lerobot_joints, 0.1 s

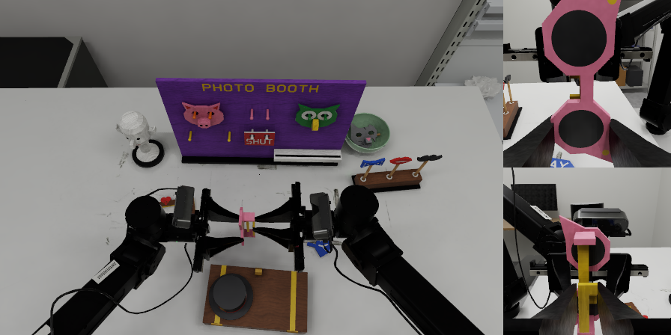R joints 31 79 56 17 -61 -2, 239 -2 273, 2 100 0, 100 -2 0, 16. L joints -24 73 43 35 67 0, 240 33 241, -3 -100 0, -100 3 0, 38. Camera 5 0 908, 49 1 -87, 1 -100 -1
{"right_j1.pos": 30.6, "right_j2.pos": 78.6, "right_j3.pos": 56.2, "right_j4.pos": 16.7, "right_j5.pos": -61.1, "right_j6.pos": -2.1, "right_grip.pos": 18, "left_j1.pos": -23.7, "left_j2.pos": 73.5, "left_j3.pos": 43.0, "left_j4.pos": 34.9, "left_j5.pos": 67.2, "left_j6.pos": -0.3, "left_grip.pos": 44}

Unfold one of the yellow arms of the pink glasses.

{"right_j1.pos": 28.4, "right_j2.pos": 77.2, "right_j3.pos": 54.6, "right_j4.pos": 16.6, "right_j5.pos": -63.1, "right_j6.pos": -2.6, "right_grip.pos": 15, "left_j1.pos": -23.8, "left_j2.pos": 73.4, "left_j3.pos": 43.1, "left_j4.pos": 34.7, "left_j5.pos": 67.4, "left_j6.pos": 0.1, "left_grip.pos": 0}
